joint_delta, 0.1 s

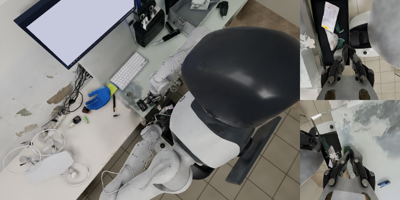R joints -11 -64 -7 -111 -15 10 66, 265 37 23, -5 32 -94, 97 -21 -12, 0. L joints 49 -28 2 -135 69 -16 -38, 124 70 -23, -2 -55 -83, -99 15 -7, 2. Camera 147 190 983, 14 -16 -98, -76 -65 0

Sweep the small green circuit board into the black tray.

R483485508503545492514500 L500500500500500500500498
